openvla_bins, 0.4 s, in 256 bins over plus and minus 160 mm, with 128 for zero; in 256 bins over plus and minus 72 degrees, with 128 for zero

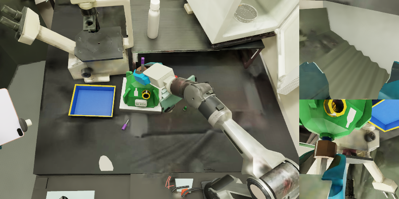R -29 -110 765, -57 -27 78, -73 59 -34, 37. L -531 81 690, -40 -3 91, 20 97 12, 25. Camera 846, 5 -45 -89

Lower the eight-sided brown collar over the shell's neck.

128 129 130 128 128 128 60 128 128 128 128 128 128 49
